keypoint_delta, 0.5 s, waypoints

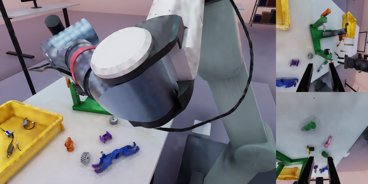R 57 456 802, -10 94 -34, 92 -5 -39, 30. L -164 332 569, -2 79 61, 31 -58 76, 38. Camera 538, 0 54 84, 100 1 0

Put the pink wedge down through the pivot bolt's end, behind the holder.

R521509457518514573513516547 L500500500498503496501498503
